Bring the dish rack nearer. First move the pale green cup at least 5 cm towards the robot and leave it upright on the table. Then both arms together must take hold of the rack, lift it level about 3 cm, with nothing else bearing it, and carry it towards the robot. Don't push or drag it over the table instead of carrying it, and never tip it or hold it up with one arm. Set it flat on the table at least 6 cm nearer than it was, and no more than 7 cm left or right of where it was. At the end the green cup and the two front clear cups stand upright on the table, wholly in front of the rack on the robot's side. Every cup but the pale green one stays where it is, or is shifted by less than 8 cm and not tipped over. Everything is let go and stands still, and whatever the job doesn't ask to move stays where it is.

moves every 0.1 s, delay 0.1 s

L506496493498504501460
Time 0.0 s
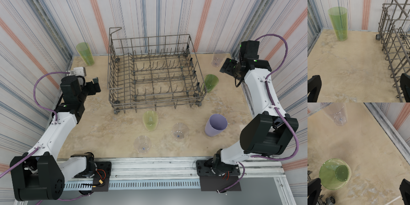C560 R603657381525578557586508450091 L423659374492541591599496510092

L511493485496507503460
L520486475493512504470
L527476468493517506490
L527474472494517506495
L530476470493519507500
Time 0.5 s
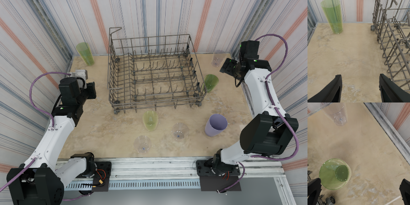C560 R603657381525578557586508450091 L427658367498548588600499502043

L532482467490520507500
L530486469491518506500
L532485468491519507500
L534488466491520507500
L530489470492518506500
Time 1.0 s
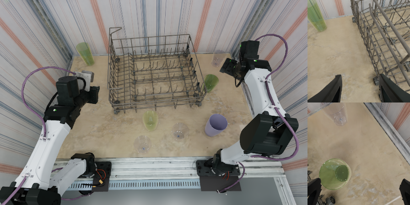C560 R603657381525578557586508450091 L437653357512557581598505482043

L531489468492518506500
L533491467491518507500
L531491470493517506500
L530494472493516506500
L529499472492515507500
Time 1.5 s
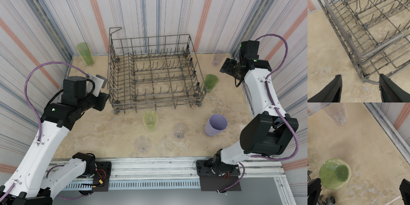C560 R603657381525578557586508450091 L451651347526567570591507460043

L528499475492514507500
L529502478493513507500
L529505480492513508500
L530506481493512507500
L531507483493511506500
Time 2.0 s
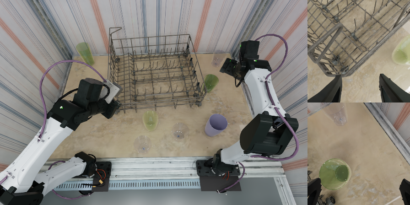C560 R603657381525578557586508450091 L465654337534576555579508439043

L531509485494510506500
L533511486493510505500
L523506491496506504500
L524506493496506503500
L527507493496506503500
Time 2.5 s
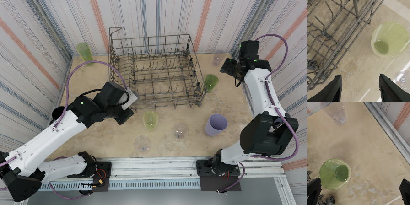C560 R603657381525578557586508450091 L478661331536584540567507426043

L535511492495509503500
L528507495496506502500
L529505496497506501500
L531502497498506499500
L533503497498507499500
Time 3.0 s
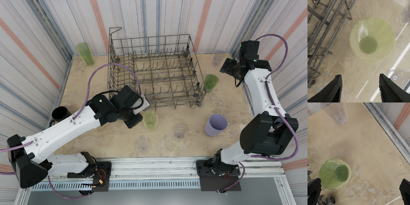C560 R603657381525578557586508450091 L488669327533590529558505419043

L530503498498506499500
L527499499499505497500
L522494500500504496500
L520493500500504496500
L520494499499504496500
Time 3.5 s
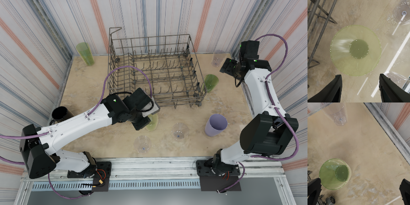C560 R603657381525578557586508450091 L495674326531592524552504415043

L520495499499504496500
L519496498499504496500
L519495498499504497500
L519494498499504497500
L519494499499504496500
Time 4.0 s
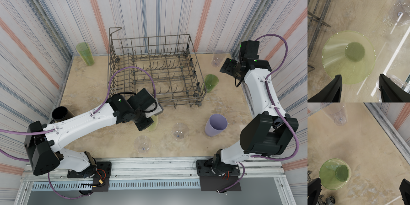C560 R603657381525578557586508450091 L498675325531593521550503413043

L515494499499503496500
L512493499500503496500
L511492499500503496500
L511492500500503496500
L511492500500502496500
L511492500501502497500
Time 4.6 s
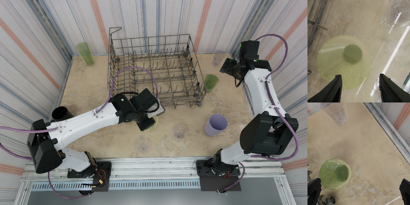C560 R603657381525578557586508450091 L500676325532593520549502413043

L509493500501502497500
L506496500
L502499500
hold
hold
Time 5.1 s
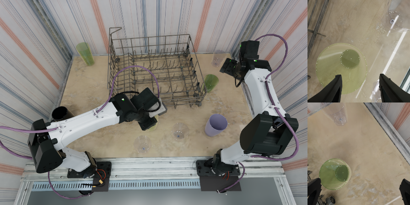C560 R603657381525578557586508450091 L503674325535592520548501412043

hold
L503506501
L505512501
L507518502
L506522501
L503525500
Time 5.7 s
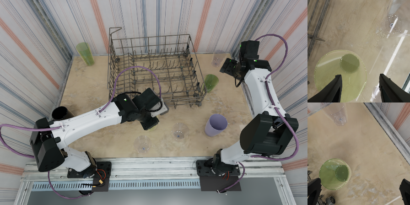C560 R603657381525578557586508450091 L505675326536591520547501412043

L501524498
L500521498
L498516498
L497516499
L497518498499499503500
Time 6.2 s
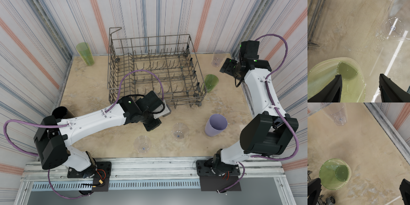C560 R603657381525578557586508450091 L508680326537591520546501411043

L497520498498499503500
L496521497498499504500
L495517497498498503500
L494514497499498503500
L493512497499498503500
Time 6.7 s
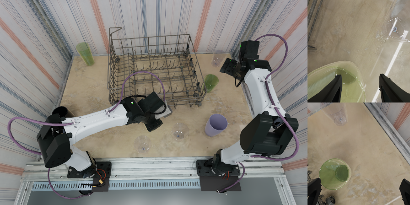C560 R603657381525578557586508450091 L509682327537591520546501411043

L492512497499498503500
L491512497499498503500
L491512497498498503500
L492509497499498503500
L496504499
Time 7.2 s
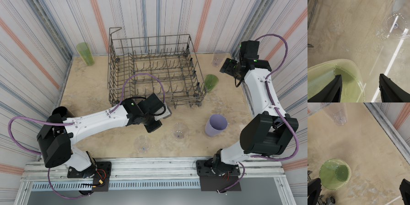C560 R603657381525578557586508450091 L508685326536591519545501411043

L497502500
hold
hold
hold
hold
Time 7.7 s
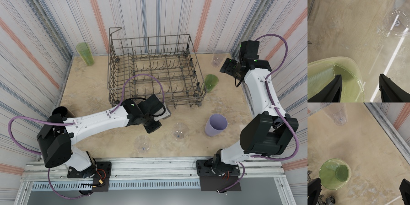C560 R603657381525578557586508450091 L507686326535592519547501412043

L500499500500500500463
L500499500500500500463
L500499500500500500483
hold
hold
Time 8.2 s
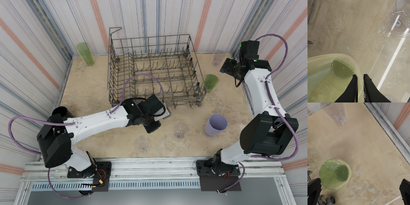C560 R603657381525578557586508450091 L507686326535592520547501412007

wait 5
L493490497
L486481494
L473481489
L462481485
L455488481
L463497486
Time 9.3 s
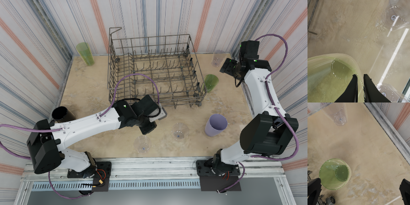C560 R603657381525578557586508450091 L501681322536591521547501412007

L465500485
L465501482498502501500
L458501477498502501500
L467498482499503500500
L471500481499503500500
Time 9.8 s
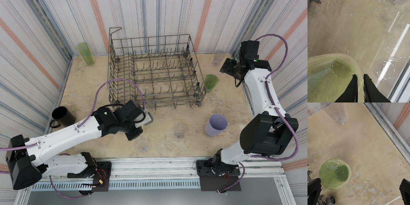C560 R603657381525578557586508450091 L487680316535591521549502413007

L473504481498503501500
L472507479497503502500
L474505481498503501500
L479504484498502501500
L485504488498502501500
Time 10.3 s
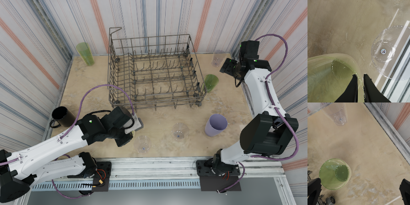C560 R603657381525578557586508450091 L478680310535591522548502412007

L489507491498502501500
L492510493498502501500
L493511493498502501500
L495509495
L496508496
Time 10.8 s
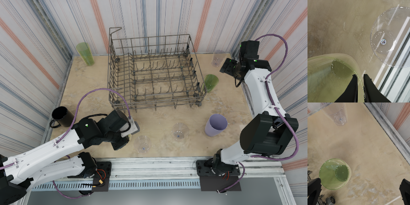C560 R603657381525578557586508450091 L474683307534592520548502412007

L497507496
L498505497500502498500
L501502499501502497500
L502499500501502497500
L503498501501502497500
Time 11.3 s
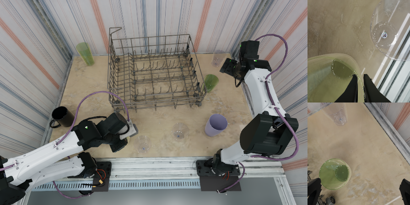C560 R603657381525578557586508450091 L472686306532593519548501412007

L504498501501502497500
L504499501501502497500
L504498501501502497500
L503498501501502497500
L503499501
L502499501
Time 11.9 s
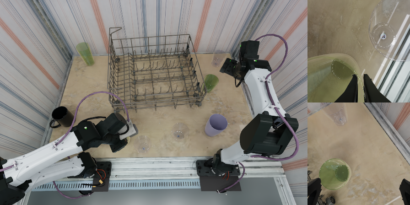C560 R603657381525578557586508450091 L472686306534592519547501412007

hold
hold
hold
hold
hold
R500500500500500500460 L500500500500500500539
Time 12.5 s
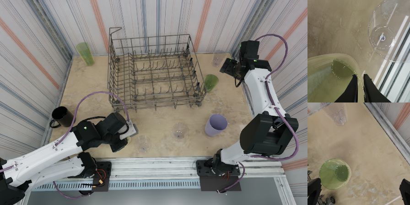C560 R603657381525578557586508450091 L473686306535592519546501411007

R500500500500500500460 L500500500500500500539
R500500500500500500473 L499500500500500500523
R500500500500500500493
R497500503500499500500 L496489498
R494500506500497500500 L493479495
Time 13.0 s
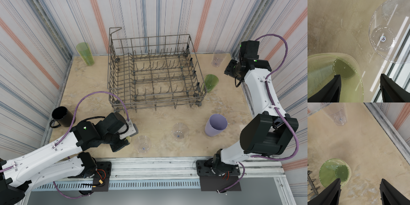C560 R603657381525578557586508450046 L473685306536591520546501411046

R491501510500495499500 L490466499499497501500
R487501513500494499500 L486456503499495501500
R485499516501493499500 L483456504498493502500
R482495520502491498500 L481465511496490504500
R481491524503489498500 L481473517495487505500
